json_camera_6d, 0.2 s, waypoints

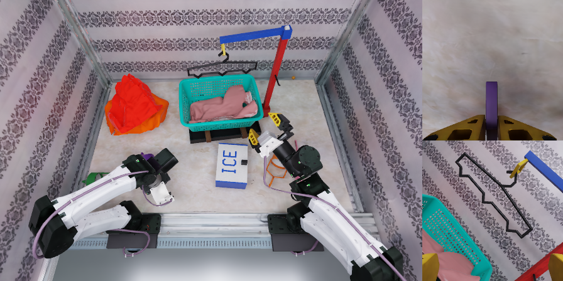R 163 -55 751, -54 -79 29, 62 -61 -49, 75. L -206 157 886, -7 27 96, -84 50 -20, 7. Camera 945, -2 -50 -87
{"right": {"position": [0.163, -0.055, 0.751], "rotation": [-0.570, 0.085, -0.818, 0.619, -0.610, -0.495], "gripper": 0.075}, "left": {"position": [-0.206, 0.157, 0.886], "rotation": [0.538, 0.821, -0.188, -0.840, 0.504, -0.202], "gripper": 0.007}}

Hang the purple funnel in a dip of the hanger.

{"right": {"position": [0.163, -0.055, 0.751], "rotation": [-0.570, 0.084, -0.817, 0.619, -0.610, -0.494], "gripper": 0.075}, "left": {"position": [-0.187, 0.141, 0.875], "rotation": [0.698, 0.692, -0.184, -0.716, 0.682, -0.148], "gripper": 0.000}}
